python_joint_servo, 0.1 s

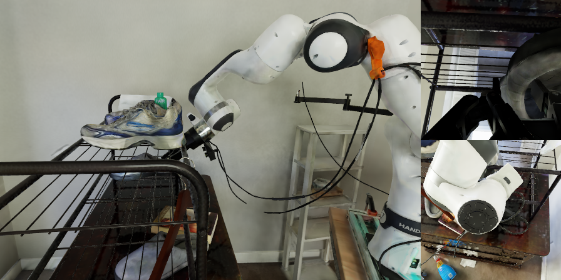R joints 18 38 -31 -103 103 140 -120, 761 -57 184, 68 37 -63, -52 85 -6, 42. Camera 301 677 512, 34 -90 -27, -93 -36 5
arm.servo_j([0.311, 0.661, -0.543, -1.799, 1.805, 2.436, -2.086])
arm.gripper.move(0.042)

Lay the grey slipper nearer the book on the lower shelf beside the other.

arm.servo_j([0.327, 0.602, -0.566, -1.856, 1.779, 2.432, -2.087])
